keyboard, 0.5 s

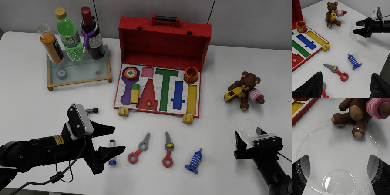R 323 886 290, -18 44 88, 98 -1 20, 67. L -74 666 202, 81 52 29, 45 -22 -86, 54. Camera 954, 0 91 42, 100 0 0

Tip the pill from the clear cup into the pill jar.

R> d1 w1 z21
